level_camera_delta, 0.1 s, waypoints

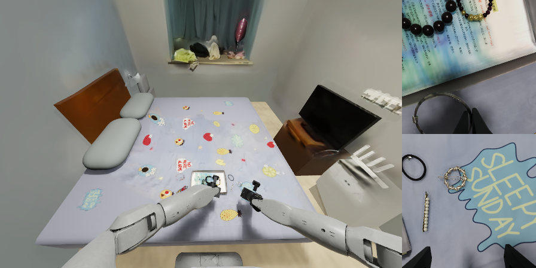R 332 917 330, 6 82 57, 89 21 -40, 59. L 95 938 345, 15 95 28, 95 -6 -31, 4. Base. Camera 1042, 0 70 71, 100 0 0

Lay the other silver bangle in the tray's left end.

R500500501500500501501 L476499515498499502496
